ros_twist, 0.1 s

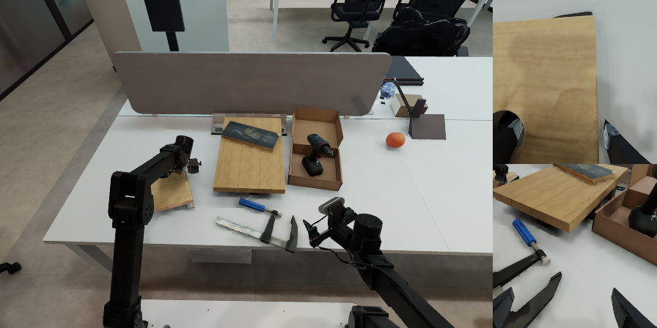R 303 -222 118, 78 48 -40, 52 -86 -1, 87. L 556 288 33, 44 30 -85, 33 -93 -16, 76. Camera -100 -12 826, 66 2 -75, 2 -100 -1

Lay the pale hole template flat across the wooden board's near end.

right_twist: {linear: {x: 0.000, y: 0.000, z: 0.000}, angular: {x: 0.00, y: 0.00, z: 0.00}}
right_gripper: {position: 0.088}
left_twist: {linear: {x: -0.008, y: -0.008, z: -0.005}, angular: {x: -0.05, y: 0.15, z: 0.01}}
left_gripper: {position: 0.078}
